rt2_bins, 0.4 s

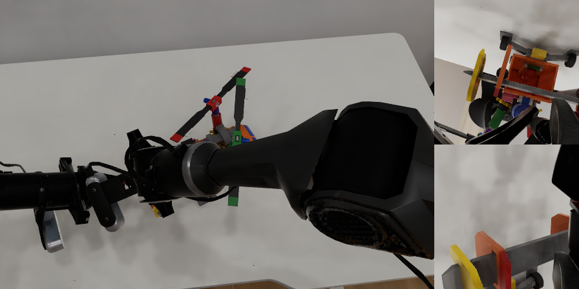R 337 111 108, 46 18 -87, 81 30 50, 13. L 326 172 92, 20 -85 -48, 90 36 -26, 11. Camera 19 24 718, 51 -6 -86, -11 -99 0

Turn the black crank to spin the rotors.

0 128 128 128 128 128 128 247 124 127 129 128 128 128 255
